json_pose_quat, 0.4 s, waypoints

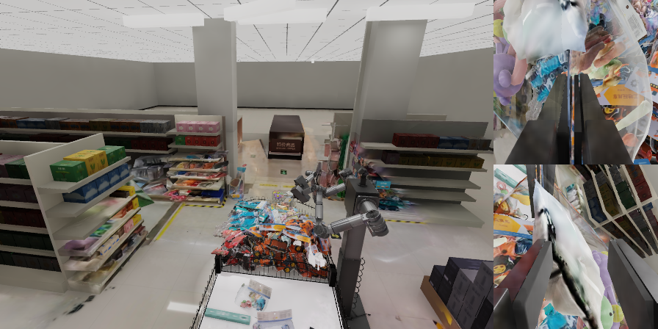R 541 -70 621, 64 71 -28, 56 -19 81, 28. L 556 -2 589, 53 -58 -62, -73 7 -68, 1. Camera 668 1935 1596, 14 -93 -34, -99 -15 0
{"right": {"position": [0.541, -0.070, 0.621], "rotation": [0.048, 0.486, 0.635, 0.598], "gripper": 0.028}, "left": {"position": [0.556, -0.002, 0.589], "rotation": [0.050, -0.529, 0.729, -0.432], "gripper": 0.001}}

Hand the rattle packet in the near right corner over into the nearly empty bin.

{"right": {"position": [0.540, -0.071, 0.624], "rotation": [0.049, 0.486, 0.635, 0.599], "gripper": 0.027}, "left": {"gripper": 0.000}}
